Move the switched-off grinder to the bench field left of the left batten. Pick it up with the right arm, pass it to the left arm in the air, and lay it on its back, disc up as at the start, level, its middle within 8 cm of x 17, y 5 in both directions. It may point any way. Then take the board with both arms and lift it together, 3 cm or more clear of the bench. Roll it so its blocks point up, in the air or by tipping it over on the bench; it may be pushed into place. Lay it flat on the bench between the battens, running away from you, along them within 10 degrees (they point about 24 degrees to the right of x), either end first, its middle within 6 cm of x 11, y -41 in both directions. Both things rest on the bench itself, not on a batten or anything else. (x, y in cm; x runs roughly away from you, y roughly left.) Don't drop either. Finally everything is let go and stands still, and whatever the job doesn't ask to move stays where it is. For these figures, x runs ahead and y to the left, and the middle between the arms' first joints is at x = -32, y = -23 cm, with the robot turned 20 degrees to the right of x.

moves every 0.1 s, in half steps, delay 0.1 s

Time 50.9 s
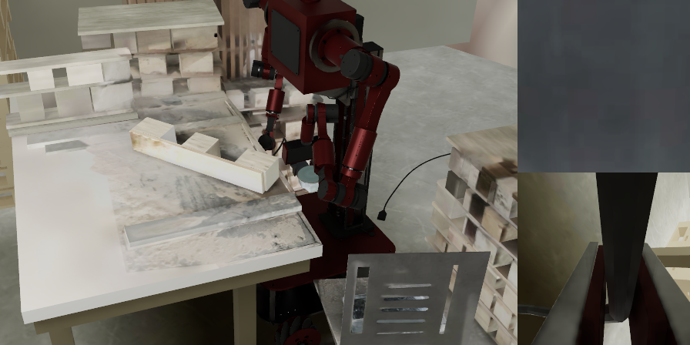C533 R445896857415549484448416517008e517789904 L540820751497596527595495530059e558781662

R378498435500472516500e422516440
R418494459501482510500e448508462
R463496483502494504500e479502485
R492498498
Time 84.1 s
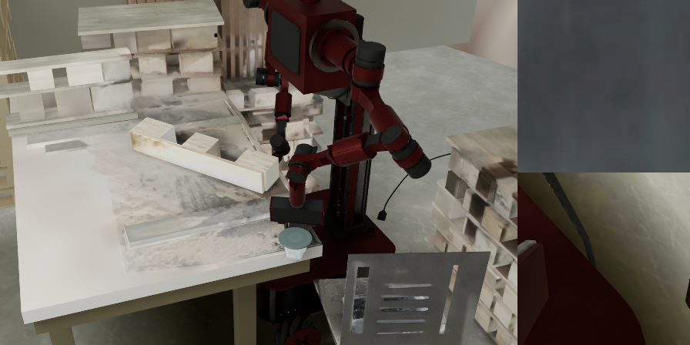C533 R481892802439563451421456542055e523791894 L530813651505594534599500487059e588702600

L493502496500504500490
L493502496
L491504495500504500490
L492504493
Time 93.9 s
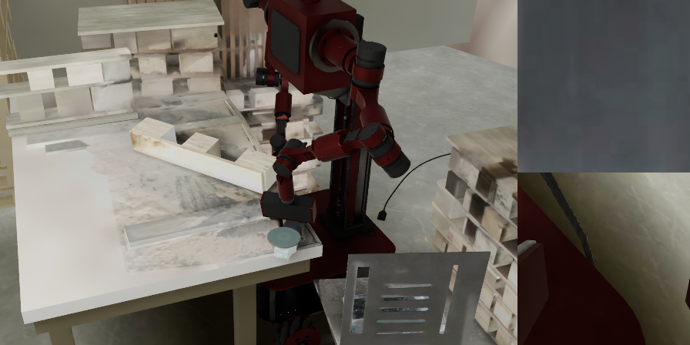C533 R481892802439563451421456542055e523791894 L526813653512596526596496472059e574700600

L499502497
L498502496
L498502496
L499502497
L499500495
L499500495
L498502496
L498502496
L498500496
L498500496
L500502496
L500502496
L498502496
L496502495
L496502495
L496504495499506502490
L494506494499506502490
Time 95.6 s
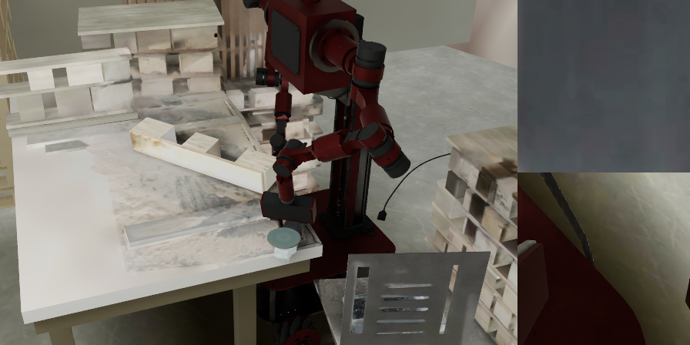C533 R481892802439563451421456542055e523791894 L526813653512596527596496472059e574701600

L494504494499506502534
L497504494499504502534
L498502496500500500522
hold
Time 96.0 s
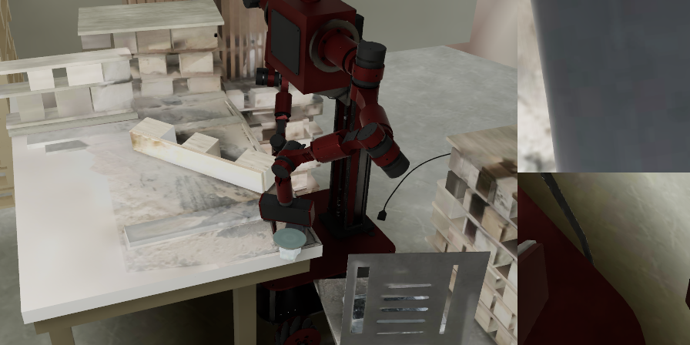C533 R481892802439563451421456542055e523791894 L525814651511596525595497469093e573700600

hold
hold
L502488501
L501476503
L499472502
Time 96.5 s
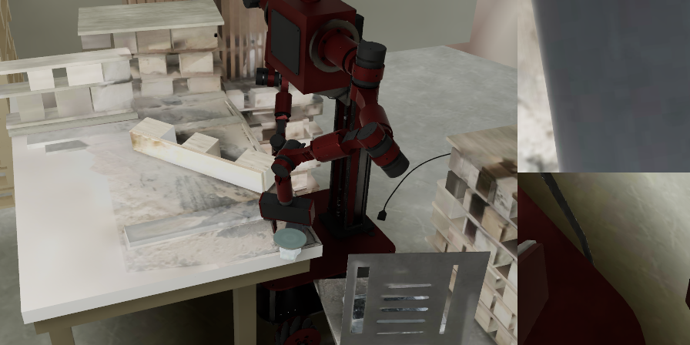C533 R481892802439563451421456542055e523791894 L525813651512596525595496468093e573700600

L500476500
L500476500
L499474502
L499472502
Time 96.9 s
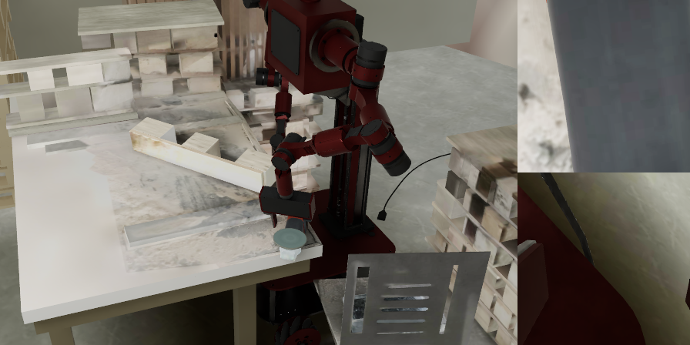C533 R481892802439563451421456542055e523791894 L525807652512596525595496468093e576698599

L499472502
L499472502
L499470502
L500470500
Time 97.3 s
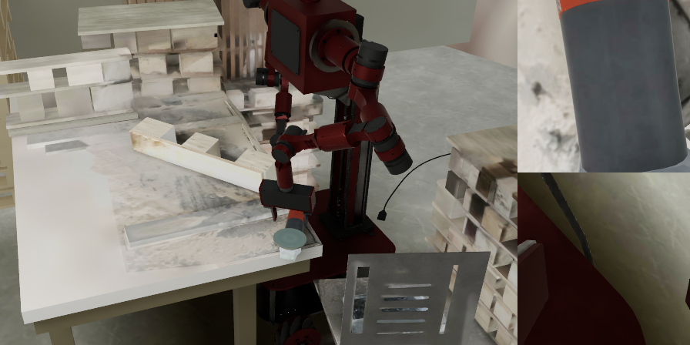C533 R481892802439563451421456542055e523791894 L525801652512596525595496468093e577696599

L500480500
L499480502
L499474502
L499472502
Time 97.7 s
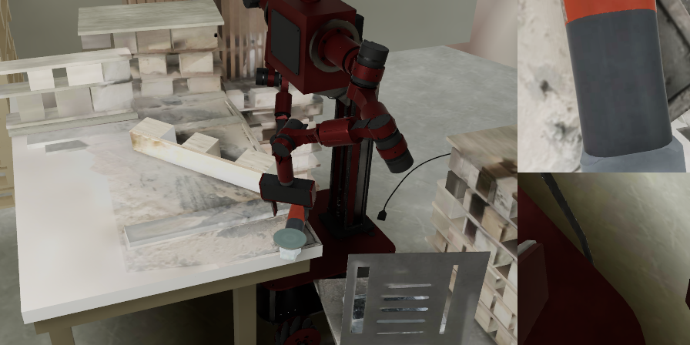C533 R481892802439563451421456542055e523791894 L525796653512596525595496468093e579694599

L500478500
L500488500
hold
hold
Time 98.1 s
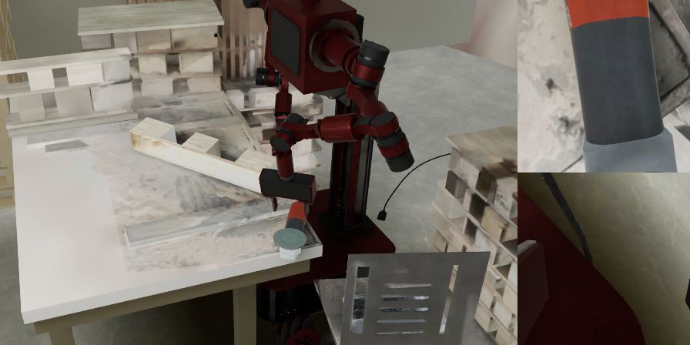C533 R481892802439563451421456542055e523791893 L525793653512596525595496468093e580693599

hold
R506504462501484505500e492506479
R521514378505446519500e469514431
R531520328509420528500e451516394
R525516366509434524500e457510412
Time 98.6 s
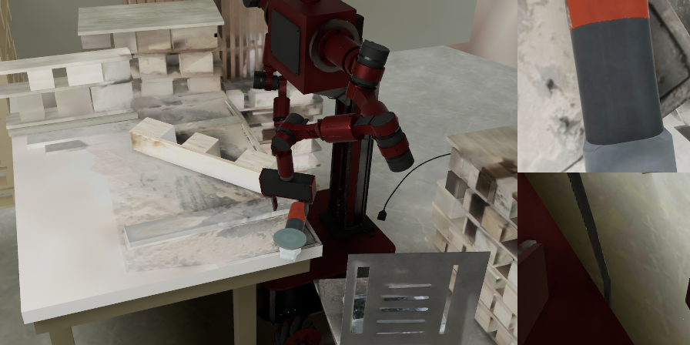C533 R484895786448559439417448520055e520793886 L525793653512596525595496469093e580693599

R507506444506470510500e479502460
R500500488501494503500
hold
hold
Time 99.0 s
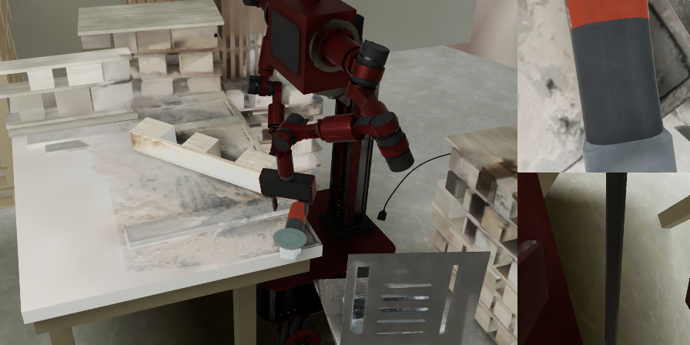C533 R485896773458557430419441501055e515794876 L525793653512596525595496469093e580693599

hold
hold
R491516483504498498500e493500473
R475540455511494493500e477498424
R470538448511494493500e472494417
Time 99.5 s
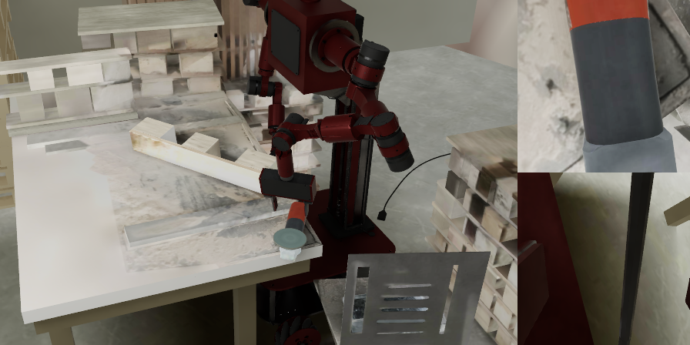C533 R485899772460560431418442497055e514794873 L525793653512596525595496469093e580693599

R483516469505498496500e485496454
R496502491
hold
hold
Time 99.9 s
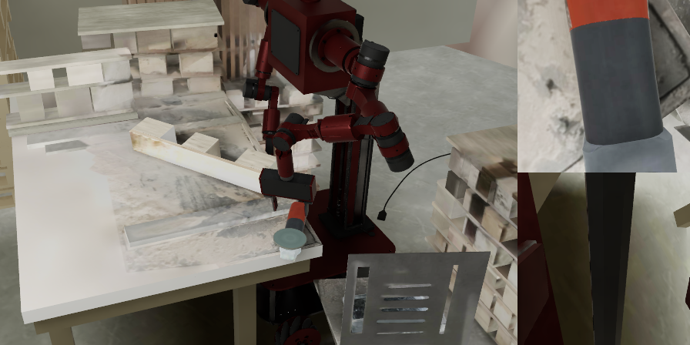C533 R480902765462563432417444495055e511793863 L525793653512596525595496469093e580693599

hold
hold
R500500500500500500460 L503512499499496502491
R500500500500500500460 L504524498501492503491
R500500500500500500469 L506528497501492503500
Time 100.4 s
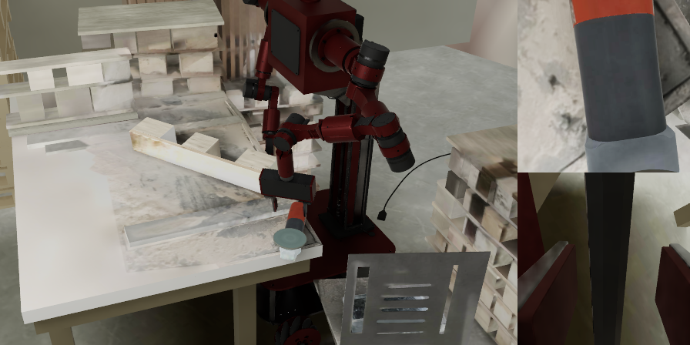C533 R480902765462563432417444495031e511793863 L525793652510596524595497470088e581693599

R500500500500500500481 L505522499499494502500
R500500500500500500493e522498494 L505522499499494502500
R500500500500500500493e526496492 L505526499499494502500
R503502502502500501493 L505528499500494500500
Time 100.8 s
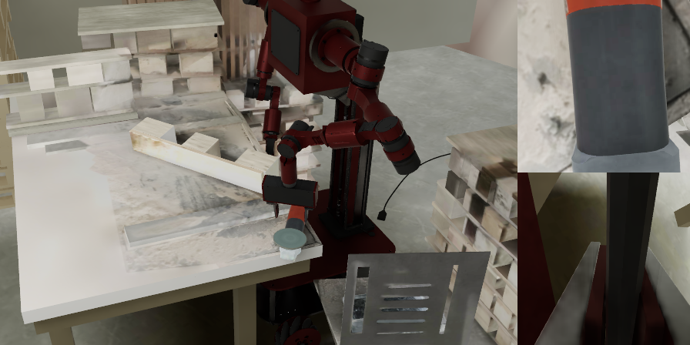C533 R480902765462563432417444494007e512793863 L526799652507597525597499475085e584696599

L505528499500494500500
L505528499499492502500
L506528497501492503500
L505520499
